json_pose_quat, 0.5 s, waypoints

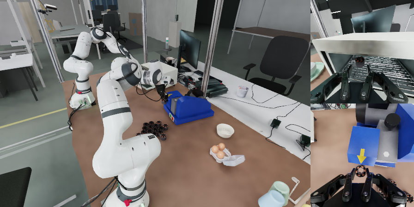R 520 4 143, 28 -1 -96, -1 -100 1, 43. L 689 579 102, 90 33 -29, 35 -94 0, 56. Camera -126 -927 853, 43 71 -55, 86 -52 0
{"right": {"position": [0.520, 0.004, 0.143], "rotation": [0.005, 0.990, -0.004, 0.144], "gripper": 0.043}, "left": {"position": [0.689, 0.579, 0.102], "rotation": [0.106, -0.791, -0.142, -0.586], "gripper": 0.056}}

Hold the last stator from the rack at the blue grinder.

{"right": {"position": [0.442, -0.010, 0.129], "rotation": [-0.018, 0.979, 0.139, 0.146], "gripper": 0.003}, "left": {"position": [0.720, 0.593, 0.098], "rotation": [0.106, -0.791, -0.143, -0.586]}}
